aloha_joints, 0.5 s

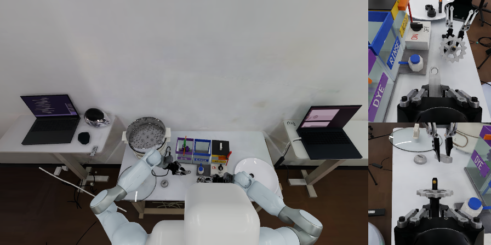R joints -32 36 -27 95 26 -13 -37, 438 -84 89, 23 73 -64, 97 -22 9, 20. L joints 17 -50 27 -80 -12 20 63, 493 47 113, 2 -64 -77, -100 1 -4, 25. Camera -68 36 1339, 64 1 -77, 1 -100 -1
[0.300, -0.869, 0.475, -1.402, -0.207, 0.344, 1.098, 0.28, -0.563, 0.621, -0.475, 1.666, 0.456, -0.226, -0.653, 0.22]

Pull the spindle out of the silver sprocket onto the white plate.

[0.221, -0.934, 0.586, -1.188, 0.046, 0.346, 1.129, 0.00, -0.563, 0.621, -0.475, 1.666, 0.456, -0.226, -0.653, 0.00]
